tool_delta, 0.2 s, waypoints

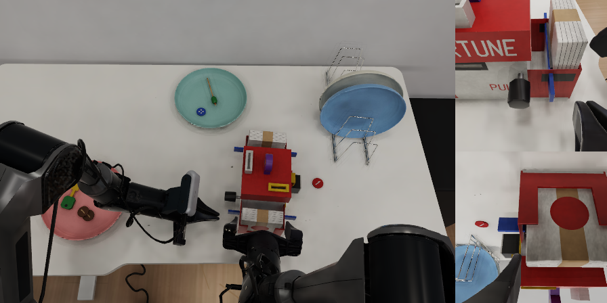R 85 737 193, 8 72 69, -100 1 9, 99. L -16 768 223, 85 53 -6, -8 0 -100, 3. Camera 854, 2 90 44, 100 -2 0

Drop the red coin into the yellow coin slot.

R448459478506509511496 L500500501500499500501
